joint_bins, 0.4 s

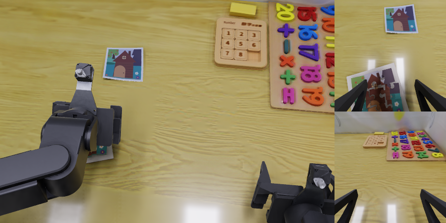R joints 13 12 7 -114 -10 -11 31, 387 -223 78, 93 1 -36, 0 -100 -3, 100. L joints 43 -31 -74 103 54 67 -46, 476 142 58, 63 -1 -78, -1 -100 1, 74. Camera 108 -27 760, 49 4 -87, 8 -100 0

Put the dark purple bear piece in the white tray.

128 128 128 128 128 128 128 254 129 121 120 145 124 129 122 254
